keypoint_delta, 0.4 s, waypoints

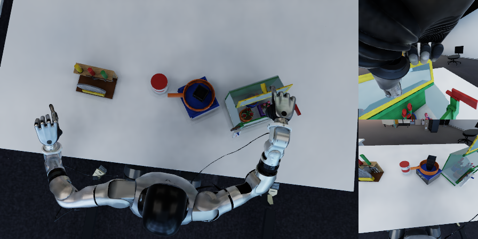R 293 1222 246, -15 92 36, -28 31 -91, 57, tips -17 -62 137, -17 -133 132, 0 -81 80, 14 -82 76, 29 -85 72. L -445 1323 224, -9 26 96, 10 -96 26, 53, tips -11 60 137, -13 125 133, -1 80 80, 14 84 74, 31 84 74. Camera 1461, 0 99 15, 100 0 0

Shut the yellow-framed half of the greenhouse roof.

R510513488499504498494501488t500500500i500500500 L500500500500505499500496501t500500500i500500500r500500500
